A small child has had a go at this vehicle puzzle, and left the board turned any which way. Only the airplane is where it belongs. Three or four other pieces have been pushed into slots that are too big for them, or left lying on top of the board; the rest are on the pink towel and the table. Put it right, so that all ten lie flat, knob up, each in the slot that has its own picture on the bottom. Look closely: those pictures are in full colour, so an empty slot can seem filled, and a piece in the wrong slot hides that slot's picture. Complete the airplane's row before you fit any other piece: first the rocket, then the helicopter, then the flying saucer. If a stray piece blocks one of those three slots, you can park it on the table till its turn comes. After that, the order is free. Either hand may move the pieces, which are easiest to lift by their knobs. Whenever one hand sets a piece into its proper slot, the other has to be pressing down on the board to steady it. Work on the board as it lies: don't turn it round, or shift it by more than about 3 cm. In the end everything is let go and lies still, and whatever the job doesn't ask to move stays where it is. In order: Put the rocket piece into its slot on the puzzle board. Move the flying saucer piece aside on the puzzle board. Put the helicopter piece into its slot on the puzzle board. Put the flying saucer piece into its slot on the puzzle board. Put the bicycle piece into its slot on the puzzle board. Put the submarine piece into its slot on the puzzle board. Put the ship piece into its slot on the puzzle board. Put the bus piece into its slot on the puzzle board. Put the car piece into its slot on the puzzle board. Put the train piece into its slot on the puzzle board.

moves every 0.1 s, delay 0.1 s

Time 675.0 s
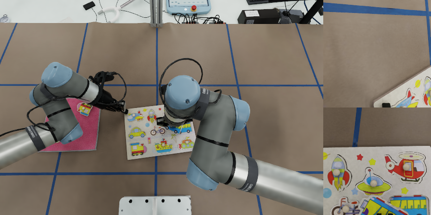C570 R520662287500600500597500525012 L467672305552585492584447487000

R529512503500454500490
R521517502500469500490
R516520501500480500490
R511520501500489500490
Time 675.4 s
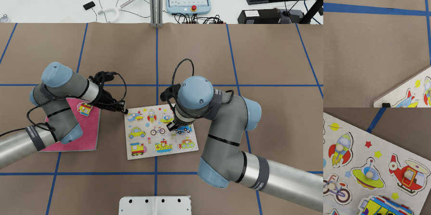C570 R525664287500600500583500555012 L467672305552585492584447487000

R508519500500494500490
R505515500500497500490
R503511499
R501507499
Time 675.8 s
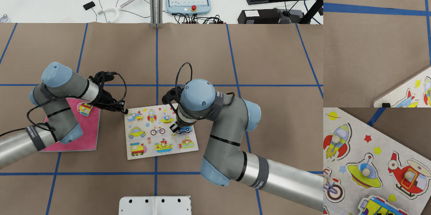C570 R528669288500600499580500561012 L467672305552585492584447487000

R500504499
R500503499
R500502498
R500501498
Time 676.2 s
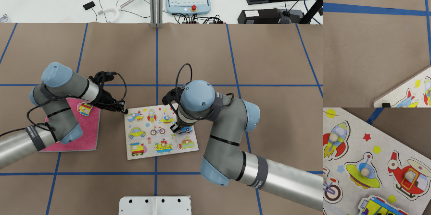C570 R528670288501600499579500561012 L467672305552585492584447487000

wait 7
R502501500
R506501499
R506502499
R505502499
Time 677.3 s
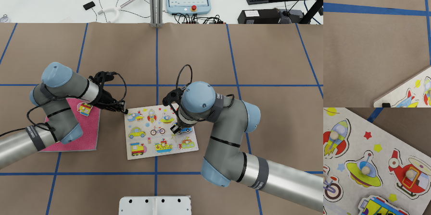C570 R528670287500600500579500561012 L467672305552585492584447487000

R503502499
R501502500
hold
R500502500
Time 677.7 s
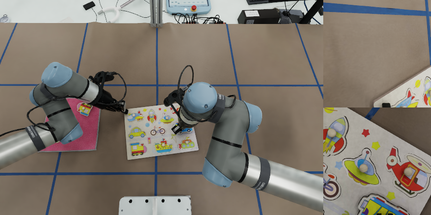C570 R529670287500600500579500561012 L467672305552585492584447487000

R500503500
R501504500
R500504500
R500504500
R500504500
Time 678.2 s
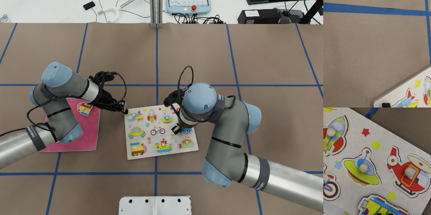C570 R529671287500600500579500561012 L467672305552585492584447487000

R500503500
R500502500500500500517
R500501500500500500517
R500500500500500500517
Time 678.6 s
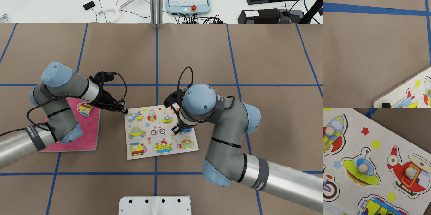C570 R529672287500600500579500561012 L467672305552585492584447487000

R500500500500500500517
R500500500500500500514
hold
hold
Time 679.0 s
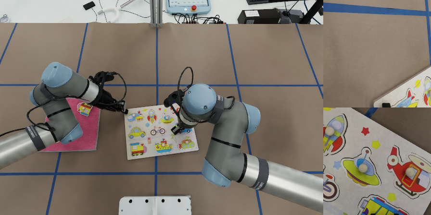C570 R529672287500600500579500561029 L467672305552585492584448487000

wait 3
R500498500 L499500499
R500496500 L499498499
R500487500 L499491499
R500478500 L498484499
R497471504499501503500 L492477497499497502500
R495466507498502505500 L485472496498495503500
R488471515495505511500 L467476491496489508514
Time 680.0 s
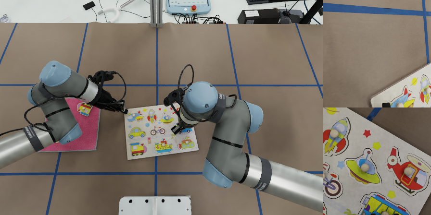C570 R529668287500600499579501561029 L467669304551585492585448488000

R482476521492507516500 L451481485494484512506
R474484530488510523493 L432488478492477517511
R469490536484511528493 L417492473490472520511
R466495539482512530485 L407496469490468523510
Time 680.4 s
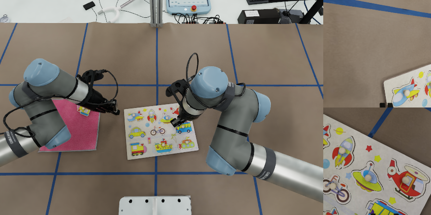C570 R524663292485598492582517555029 L454665300543590494590457504011

R466499540481512530485 L400498467491466524507
R471505535483510525482 L397501466492464525514
R477511529486508521485 L395504465494463525512
R484516520490505514483 L397506464496463524515
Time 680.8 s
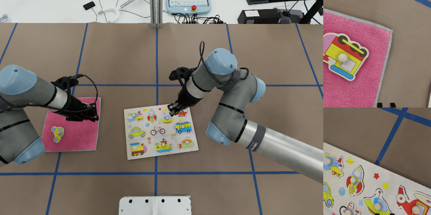C570 R517663300463591482580541544015 L433665293528596496592475529016

R490521514494503509486 L398507465497463523511
R494521508496502505490 L410507469499468520509
R497520505498501503493 L422506473500472517506
R498515503 L443504480500480513500
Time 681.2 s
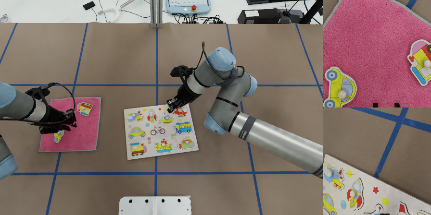C570 R514669304454586477577551538000 L407667284508600499581494559029

R498510501 L461502486500486509500
R498506500 L476501492500492505500
R498502500 L487500495500496503500
L493499498
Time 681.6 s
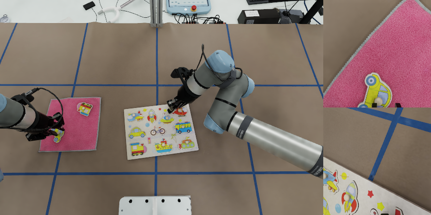C570 R514671305453585477577552537000 L398668281501600500574500567029

L496499499
L498499499
hold
hold
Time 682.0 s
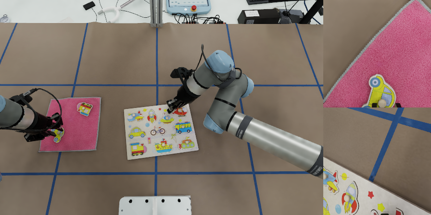C570 R513671305453585477577552537000 L397668281500600500574500568029

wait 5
R501501500 L499504500
L497507499
R501502500 L496511499
R501502500 L495514499
R501503500 L496513500
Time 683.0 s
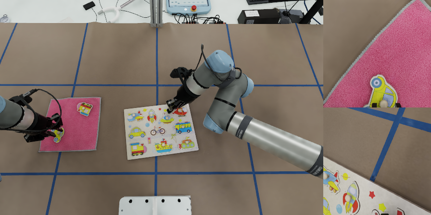C570 R513671305453585477577552537000 L397669281500600500574500568029

R501503500 L497511500
R501503500 L499507500
R500502500 L500504501
L501502501500500500471
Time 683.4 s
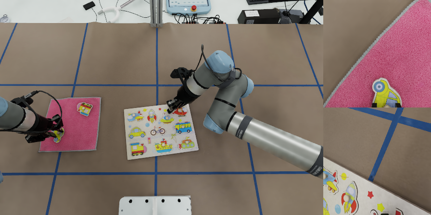C570 R514672305453585477577552537000 L396671280500600500573500568029

R499501500 L500501501500500500471
L500501501500500500471
R499501500
L500500500500500500480
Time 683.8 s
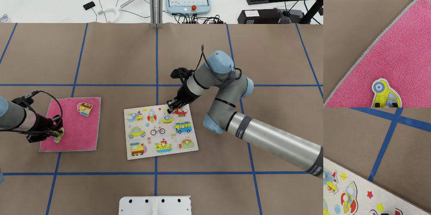C570 R514672305453585477577552537000 L396672280500600500573500568016

L500500500500500500488
L500500500500500500488
L500500500500500500488
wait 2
L500498500
L500496500
L501487500
L501479500
L507472500500496500490
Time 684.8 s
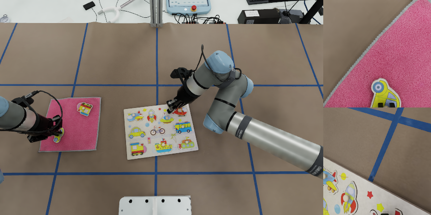C570 R513672305453585477576552537000 L396671281500600500574500568012

L513467500500493500490
L531471501500485500490
L547477502500478500490
L568485503501470500490
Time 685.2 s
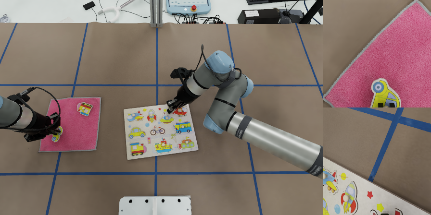C570 R513672305453585477576552537000 L400664281500600499569501572012

L584491503501463500490
L595495502500459500490
L601497502500456500490
L604499502500454500490
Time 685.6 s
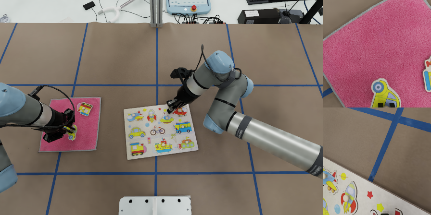C570 R513672305453585477576552537000 L418661282500600500547500589012

L605499502500453500490
L606499502500453500490
L606499502500453500490
L602501502500455500490
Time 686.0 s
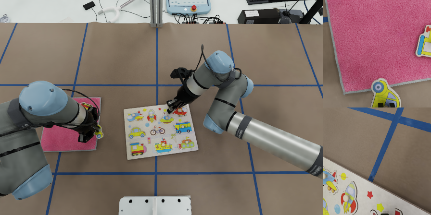C570 R513672305453585477576552537000 L447661283500600500505500600012

L598504502500456500490
L584509502500463500490
L571513501500470500490
L551517501500479500490
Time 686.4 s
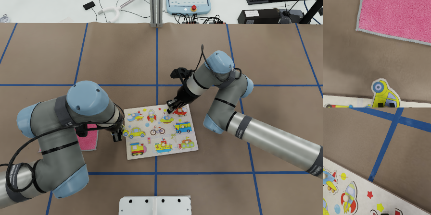C570 R513672305453585477576552537000 L467662283500600500474500597012

L535521500500487500490
L522520500500492500490
L513519499500496500490
L507515499
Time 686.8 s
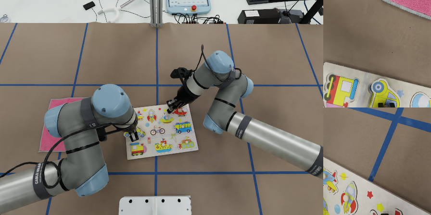C570 R513672305453585477576552537000 L476667284500600500461500592012

L504511499
L502506499
L502504500
L501502500
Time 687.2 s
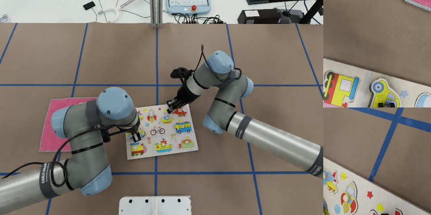C570 R513672305453585477576552537000 L478670283500600500459500591012

hold
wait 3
L503500499
L505501498
L505501498
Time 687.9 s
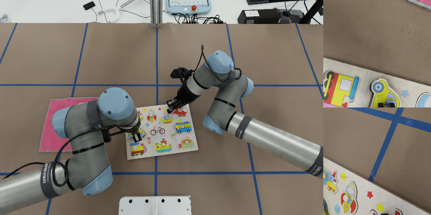C570 R513672305453585477576552537000 L478670283500600500460500591012

L504502499
L502502499
L501502500
L500502500
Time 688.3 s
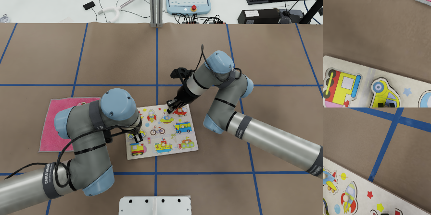C570 R513672305453585477576552537000 L479670283500600500460500591012

L500502500
L500503500
L500503500
L500504500
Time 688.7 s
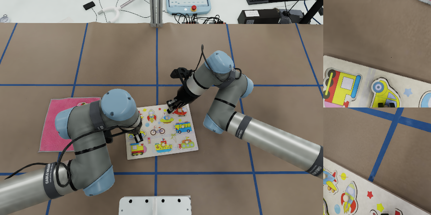C570 R513672305453585477576552537000 L479671283500600500460500591012

L500504500
L500504500
L500503500
L500502500500500500517
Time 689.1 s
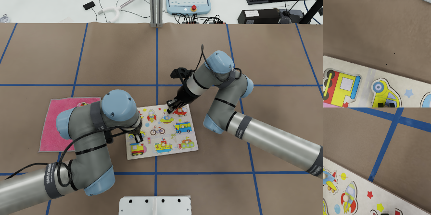C570 R513672305453585477576552537000 L479672283500600500460500591012

L500501500500500500517
L500500500500500500517
L499500500500500500517
L499500500500500500515
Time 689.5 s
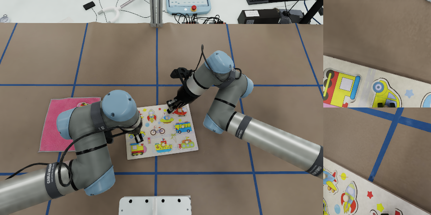C570 R513672305453585477576552537000 L479672283500600500460500591021

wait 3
L499498500
L500496500
L500489500
L499482501
L493476504
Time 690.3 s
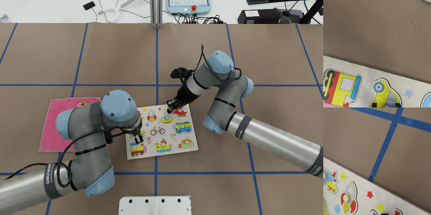C570 R513672305453585477576552537000 L479671283500600500460500591029

L487472507
L471476514
L457481520
L439488528500499500500
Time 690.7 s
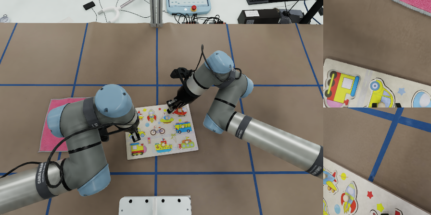C570 R513672305453585477576552537000 L475665285500600500460500591029

L426493533
L416495538
L411497540500498500500
L408498541
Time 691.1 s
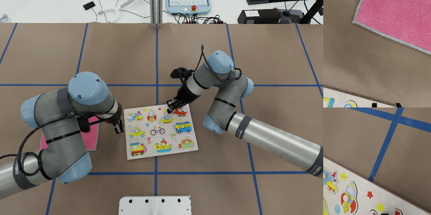C570 R513672305453585477576552537000 L460664291500600500459500591029

L406498542
L409500540
L412501539
L425504533
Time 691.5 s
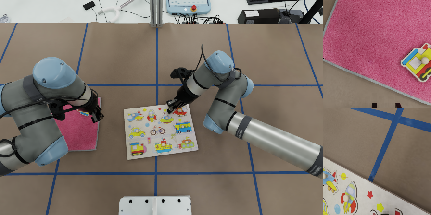C570 R513672305453585477576552537000 L438663301500600500458500591029

L437507527500499500500
L456509519
L470511512
L482511507
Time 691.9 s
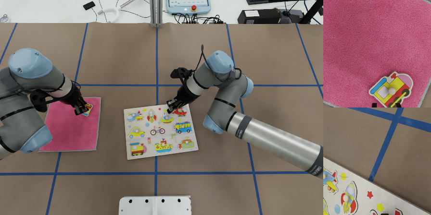C570 R513672305453585477576552537000 L422665308500600500458500591029

L489511504
L493508503
L496506502
L497504502
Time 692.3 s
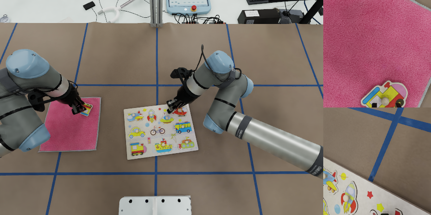C570 R513672305453585477576552537000 L419668309500600500457500590029

L498502501
L499501501
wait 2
L499503500
L498506498
L498509498
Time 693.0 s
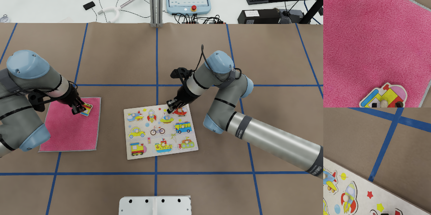C570 R513672305453585477576552537000 L418668309500600500457500590029

L498511497
L499510497
L500509497
L500506498
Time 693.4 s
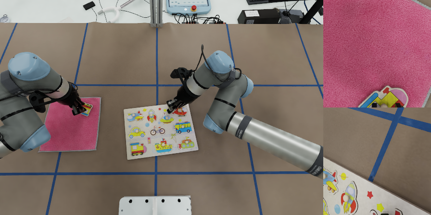C570 R513672305453585477576552537000 L418670309500600500457500590029

L501504498
L501502499500500500472
L501501499500500500472
L501501499500500500472
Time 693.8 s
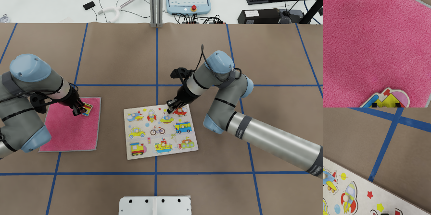C570 R513672305453585477576552537000 L418671309500600500457500590029

hold
L501500499500500500480
L500500500500500500488
L500499500500500500488
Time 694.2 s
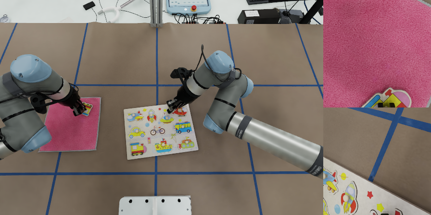C570 R513672305453585477576552537000 L418672308500600500457500590012

L500497500500500500488
L500495500
L500487500
L500479500
L503473498500505500490
L507468495500510500490
L517473488500523500490
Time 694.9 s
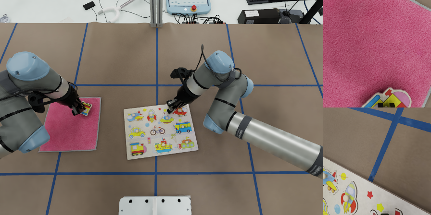C570 R513672305453585477576552537000 L419668308500600500458500591012

L526478481500535500490
L538485473500549500490
L547491466500560500490
L554495462500568500490
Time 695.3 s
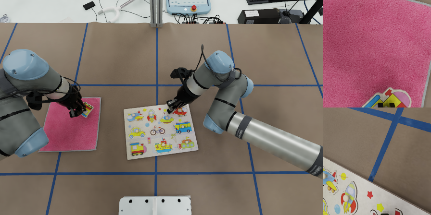C570 R513672305453585477576552537000 L424662304500600500483500599012

L558497459500572500490
L560498458500575500490
L561498457500576500490
L561499457500577500490
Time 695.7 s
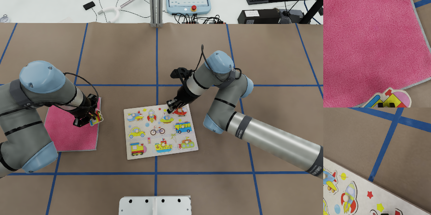C570 R513672305453585477576552537000 L437662295500600500540500591012

L561499457500577500490
L561499457500577500490
L561498456500577500490
L561498456500577500490
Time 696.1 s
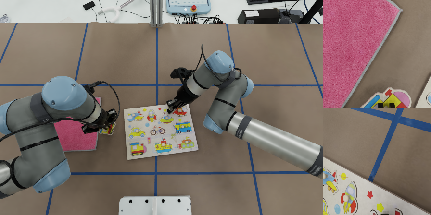C570 R513672305453585477576552537000 L454662283500600500591500542012

L561498456500576500490
L559501458500574500490
L557503460500571500490
L549508466500559500490
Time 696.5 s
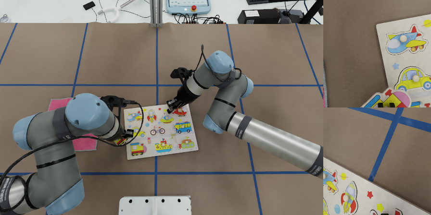C570 R513672305453585477576552537000 L466662274500600500599500487012

L541513472500549500490
L530518481500534500490
L521521488500522500490
L514521494500512500490
